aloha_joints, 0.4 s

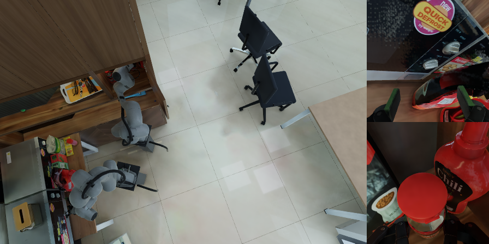R joints -39 -48 -34 -136 -52 140 40, 47 -745 557, 7 -79 -61, -100 -7 -2, 48. L joints 18 -2 49 -156 -96 117 111, 350 519 186, 93 -10 -34, 16 -73 66, 91. Camera -619 173 2121, 6 -29 -95, -98 -21 0
[0.318, -0.031, 0.853, -2.731, -1.679, 2.035, 1.937, 1.00, -0.688, -0.833, -0.590, -2.369, -0.913, 2.441, 0.696, 0.53]

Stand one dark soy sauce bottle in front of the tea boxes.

[0.318, -0.031, 0.853, -2.731, -1.679, 2.035, 1.937, 1.00, -0.690, -0.850, -0.569, -2.360, -0.907, 2.400, 0.675, 0.09]
